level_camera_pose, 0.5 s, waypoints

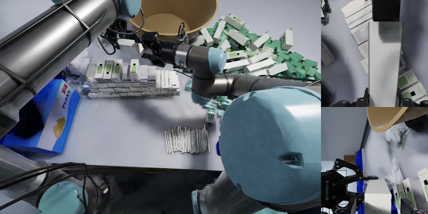R -86 451 468, -84 27 47, 23 96 -13, 68. L -181 471 519, 0 100 0, -48 0 -88, 37. Camera 750, -2 91 42, 100 2 0
R478613367416527547523596487068 L455618380500600500452500412037

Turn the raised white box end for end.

R475614369416527547523596486068 L455618380500600500452500412000
